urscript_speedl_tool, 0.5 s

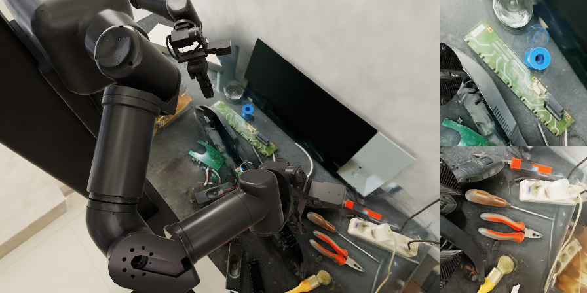R 247 775 174, 46 87 -19, -39 0 -92, 69. L -40 803 637, 27 95 -16, -1 -17 -99, 5. Camera 957, 0 89 46, 100 0 0

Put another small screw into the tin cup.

speedl(in_tool([0.000, 0.000, 0.000, 0.00, 0.00, 0.00]), a=5) # right
rq_move(88) # right
speedl(in_tool([0.102, -0.193, 0.127, 0.23, 0.07, 0.01]), a=5) # left
rq_move(252) # left
